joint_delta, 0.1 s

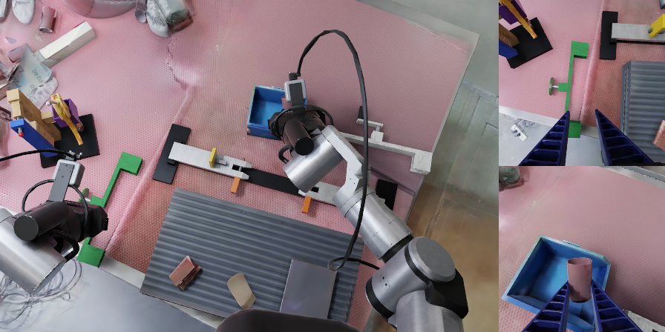R joints -67 -17 51 -51 -29 43 -53, 627 -15 88, 70 23 -67, 31 -95 1, 29. L joints 12 64 20 -140 58 84 58, 314 355 187, 47 0 -88, -3 -100 -1, 36. Camera 137 17 1105, 31 4 -95, 13 -99 0

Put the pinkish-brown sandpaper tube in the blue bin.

R493514501535494481489471 L494508503509517505506501
